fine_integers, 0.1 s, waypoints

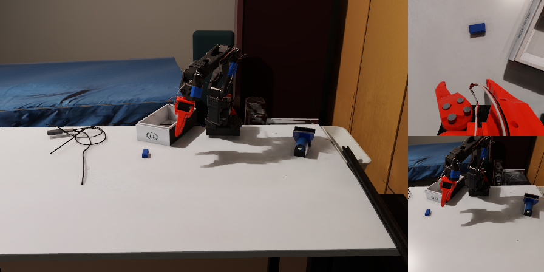R 121 137 68, 22 21 -95, -2 -97 -22, 58. Camera 17 1156 495, 3 -92 -40, -100 -4 0
12133,13749,6768,-29009,694,-3216,5763

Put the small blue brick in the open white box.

17722,13774,6341,-30441,-225,-2251,4808
